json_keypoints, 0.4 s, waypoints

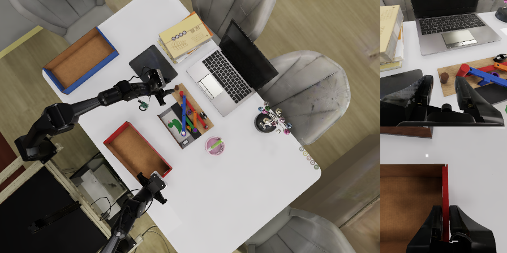R 329 -172 57, 44 5 -90, 6 -100 -2, 9. L 633 123 76, 73 -27 -63, -35 -94 0, 32. Camera 533 -142 1063, 6 7 -100, 77 -64 0
{"right": {"points": [276.0, -177.8, 164.8, 327.6, -158.0, 57.3, 329.4, -186.7, 56.7]}, "left": {"points": [545.8, 155.3, 150.9, 624.3, 98.4, 75.6, 642.3, 147.2, 75.4]}}

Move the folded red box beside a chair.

{"right": {"points": [263.5, -342.6, 185.7, 311.9, -326.1, 76.7, 312.7, -346.0, 75.9]}, "left": {"points": [545.8, 155.3, 150.9, 624.5, 99.0, 75.6, 642.1, 146.6, 75.4]}}
